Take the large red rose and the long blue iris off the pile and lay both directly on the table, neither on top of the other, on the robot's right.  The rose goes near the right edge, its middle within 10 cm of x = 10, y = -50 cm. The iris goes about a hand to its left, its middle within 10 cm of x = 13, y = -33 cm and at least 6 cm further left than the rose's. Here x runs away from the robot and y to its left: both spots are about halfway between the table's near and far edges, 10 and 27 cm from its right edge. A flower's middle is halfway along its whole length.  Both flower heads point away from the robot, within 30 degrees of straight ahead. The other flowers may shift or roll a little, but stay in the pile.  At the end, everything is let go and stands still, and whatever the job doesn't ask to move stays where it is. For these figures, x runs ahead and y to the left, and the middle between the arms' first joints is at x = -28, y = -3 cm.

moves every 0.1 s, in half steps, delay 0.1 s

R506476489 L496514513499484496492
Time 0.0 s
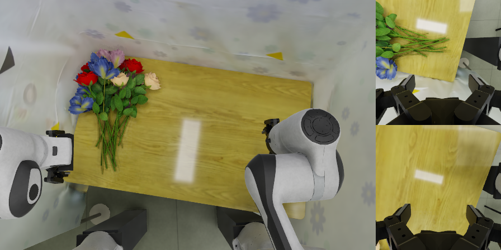C579 R557700270501600500507500400085e565616150 L407699263500600501506501400085e414615145

R512454477 L492526524498468490492
R519438470 L488536533498464488487
R519442470 L490534532496464491491
R518448474 L494530532498462490486
R518446474 L494530532498462488492
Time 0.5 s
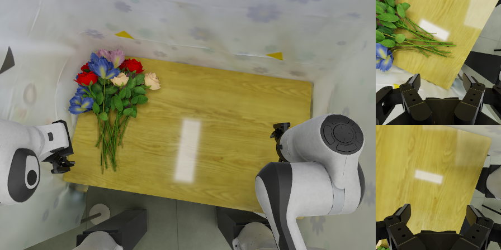C579 R560688264501600501507501400085e565620144 L405707269508600501535498406066e414612153

R517444472 L491532530498464488487
R517446472 L491532530496464491492
R515444473 L494534532498464490486
R517444472 L494534532498464490492
R517444472 L493534530498464490487
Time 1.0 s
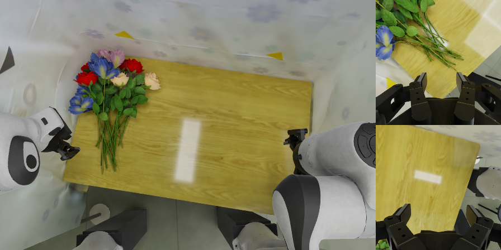C579 R564673257501600501507501400085e565623138 L403715276517598503565491424045e413609165

R517446472 L493534530498464490492
R518446474 L495534529498464488486
R518446474 L497536527498462488491
R517444472 L497536529498462490487
R517444472 L497536529498464490492
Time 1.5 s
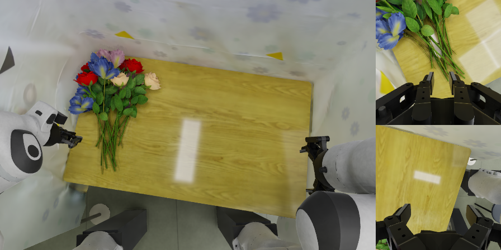C579 R569657250500600501507501400085e565625136 L401725284526596509587481455023e411607178

R517444472 L499538527498464490491
R517446472 L499538527498464490495
R515446473 L500538524498464490500
R517444472 L505538526498462488500
R516448477 L506536523498466490500
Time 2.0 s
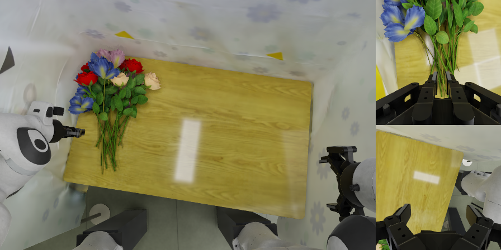C579 R572644243501600501507501400085e565626136 L401734290530594516595472485013e409608187

R515458481 L505530517499474492500
R510468488 L506524513499478494500
R507482493 L504512509500488498500
R505484493 L503512507500490498500
R507484493 L503512506499488496500
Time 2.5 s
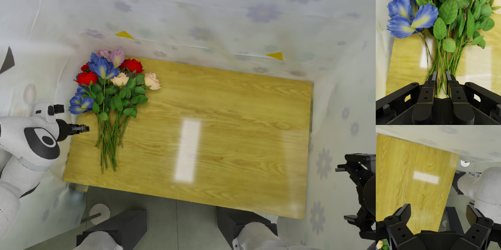C579 R574635239500600501507501400085e566625137 L402740293532593520594467504013e408609194

R507482493 L503516506499488496500
R507484493 L505514505500490498500
R505488495 L505510507500492498500
R505486495 L503510506500492498500
R505486495 L501510504500490498500
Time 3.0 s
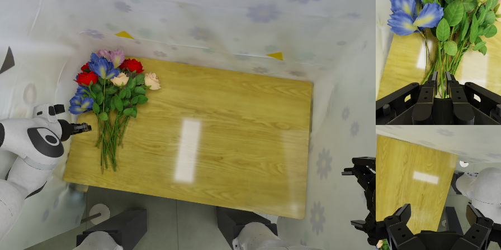C579 R575631237501600501507501400085e566624137 L403743294532592523592464513013e408609197

R506490497 L503508506500492500500
R504494499 L503506504
L502504502
hold
hold
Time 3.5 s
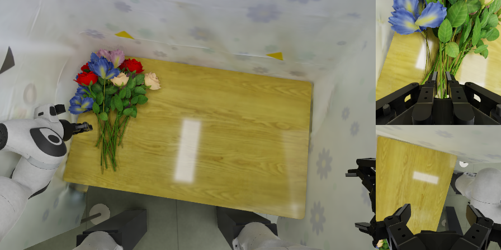C579 R576629237501600500507500400085e566624138 L403744295531592524592464517013e408610199

hold
L507524507
L515546514
L512540512
L510530512
L508522511
L512534508502500500500
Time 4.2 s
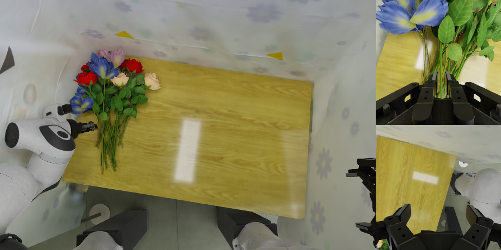C579 R576629237501600500507500400085e566624138 L406753297532592524592464517013e408612207

L508526511
L506514509
L503512506
L505518503
L505516505
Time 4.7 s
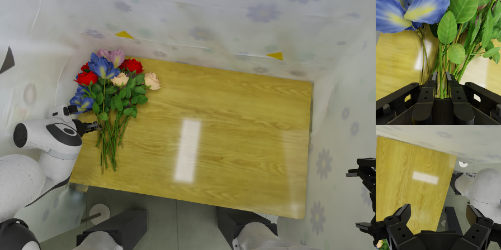C579 R576629237501600500507500400085e566624138 L408759298531592524592464517013e408614213

L503506506
L503506504
L503510504
L503510504
L503506504
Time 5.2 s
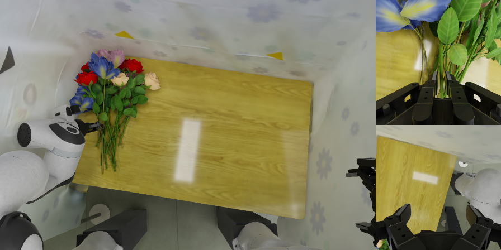C579 R576629237501600500507500400085e566624138 L409761299531592524592464517013e408616215

L503502504500500500487
L502502502500500500487
L500502502500500500491
hold
hold
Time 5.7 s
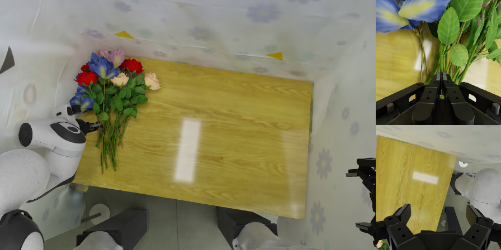C579 R576629237501600500507500400085e566624138 L409761299532592524592464517001e408615214

hold
L500484500
L502466498
L505434495
L508418490
L513408492
L517404491
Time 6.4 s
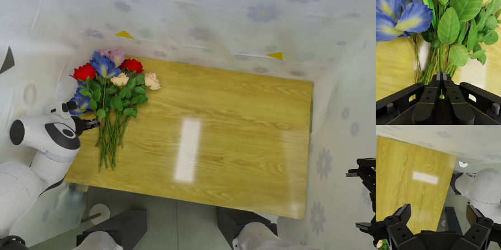C579 R576629237501600500507500400085e566624138 L410747299531592525592464517001e409611204

L519408492
L519412492
L509454494
L501488496
L495510497
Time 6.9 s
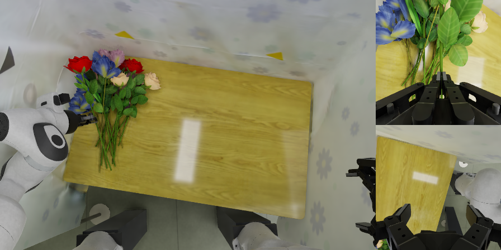C579 R576629237501600500507500400085e566624138 L414728298532592525592464517001e411608186

L498504498
L500496500
hold
hold
hold
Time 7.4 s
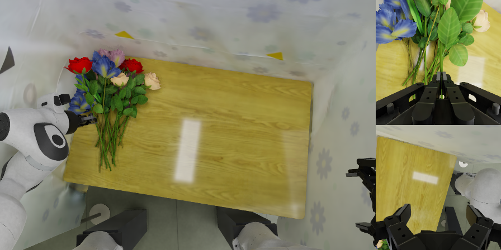C579 R576629237501600500507500400085e566624138 L414729298531592525592464517001e411608188

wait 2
L505498503e500500502
L522496518500502498499e501502514
L546494538498504498499e500504533
L572494560495506497499e502508555
L593496574494506499499e507512570
L615496580494508499499e515518579
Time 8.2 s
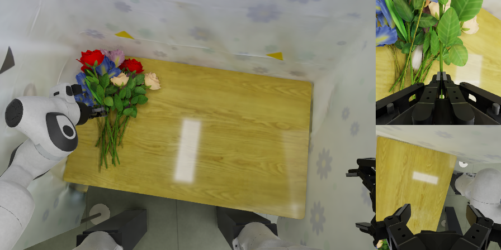C579 R576629237501600500507500400085e566624138 L426727307534592522592463515001e412609194

L639500582494510499499e526524585
L663506577492510499499e539532590
L682512570492510501499e555542589
L700516556492510501499e569550585
L715524539492508501499e580560579
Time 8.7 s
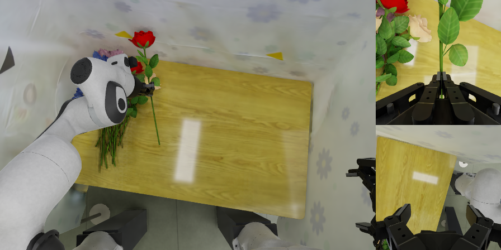C579 R576629237501600500507500400085e566624138 L475728326537592511592462507001e425619216

L727534519493508505499e594570568
L735540495493510505499e604578554
L735544471495510507499e609584539
L725550450497508507499e608588521
L713554430497506507499e607590505
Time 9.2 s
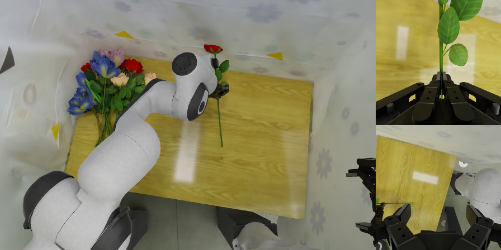C579 R576629237501600500507500400085e566624138 L537739319534594503594466501001e449638228

L699556412499506506499e602592491
L677554404501506506499e592590481
L654550398501506506499e580584473
L628548399501504506499e567578469
L605540409503502506499e555568467
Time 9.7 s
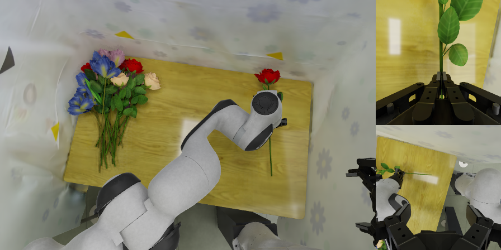C579 R576629237501600500507500400085e566624138 L580752294531595500595469496001e470657224

L579534424503502504499e541556470
L555524445e529542478
L527516473e516526489
L509506492e506510497
hold
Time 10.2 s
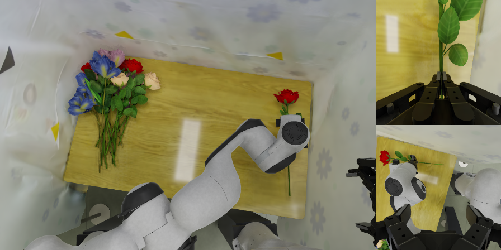C579 R576629237501600500507500400085e566624138 L596758277529596500595471495001e479668218

hold
hold
hold
hold
hold
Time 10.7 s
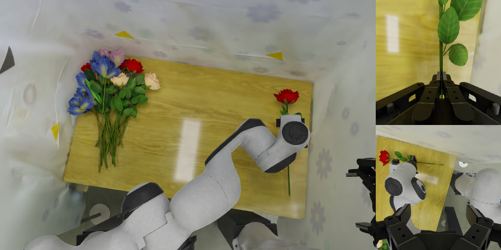C579 R576629237501600500507500400085e566624138 L596758278529596500596471495001e479668219

hold
L500518502
L500532502
L500536502
L502526502
L502514500
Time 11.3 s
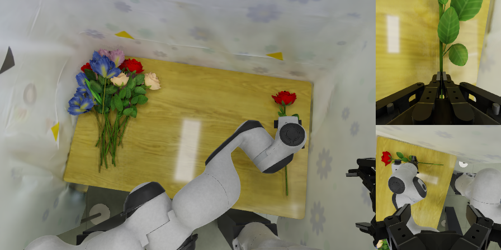C579 R576629237501600500507500400085e566624138 L596765278529596500596471495001e480671219

L502512500
L502514500
L502514502
L502512500
L502510500
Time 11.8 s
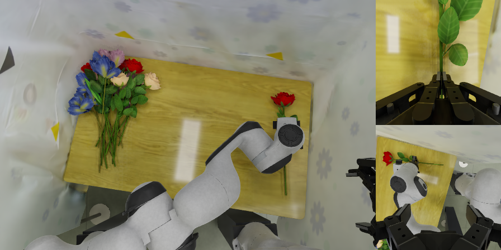C579 R576629237501600500507500400085e566624138 L596768278529596500596471495001e480674219

L500508500
L500504502
L500502502
L500502500
hold
L502500500500502500518
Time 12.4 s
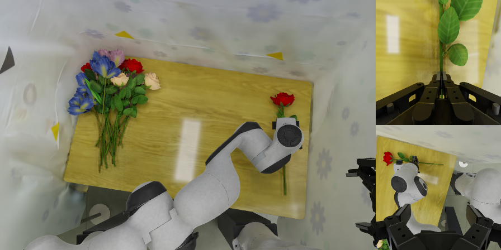C579 R576629237501600500507500400085e566624138 L596769278529596501596471495001e480674219

L502498500500504500518
L498490498500502500515
L494482499500500500506
L486458499
L480438500
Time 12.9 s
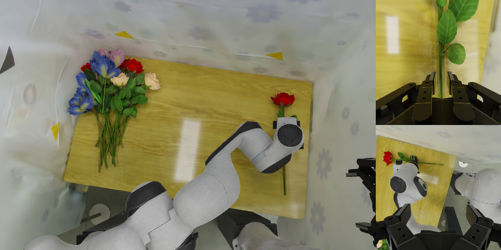C579 R576629237501600500507500400085e566624138 L595767278529596501596471494020e480672219

L473422499
L471422497
L481458495
L491492498
L500512500
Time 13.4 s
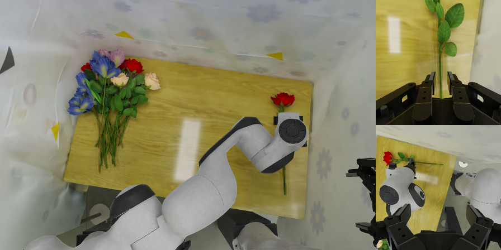C579 R576629237501600500507500400085e566624138 L590751278529596500596472494020e475657218

L502504500
L500496500
hold
hold
hold
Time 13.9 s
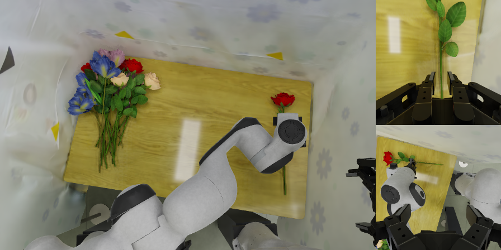C579 R576629237501600500507500400085e566624138 L591752278529596500596471494020e475657218

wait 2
L494498509e496498503
L472494534e486488513
L440488570502502500500e472476524
L405482603504502499500e455462533
L376480621506502499500e444452537
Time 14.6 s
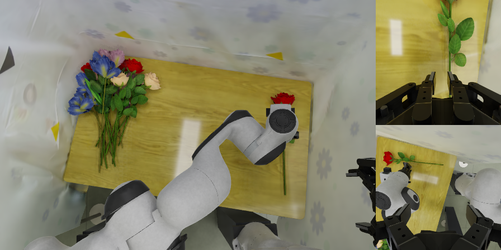C579 R576629237501600500507500400085e566624138 L579749292529596502595471492020e469653222

L349478628508502501500e431444535
L319476631508502501500e421440533
L292474626508502501500e410436529
L271474614510502500500e404434518
L257476594511502502500e399434507
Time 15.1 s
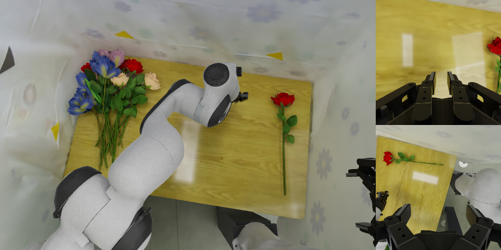C579 R576629237501600500507500400085e566624138 L528743328528595510596473489020e449639230

L248478569511502504500e400438496
L246480545511502504500e401440484
L249484520509502504500e407444472
L263488495509502506500e416450463
L281488480509502506500e427456457
